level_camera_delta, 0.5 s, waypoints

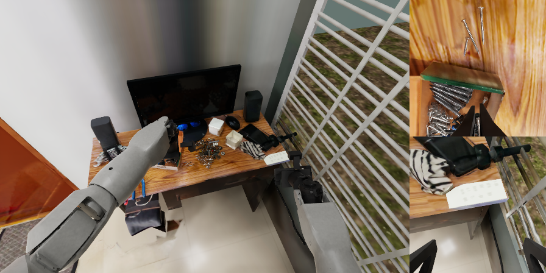R 340 734 423, 6 63 77, 99 -12 2, 89. L -144 772 499, 1 100 -1, 11 -1 -99, 5. Base. Camera 826, 0 77 63, 100 0 0

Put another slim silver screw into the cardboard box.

L496499502500500500496 B500500500
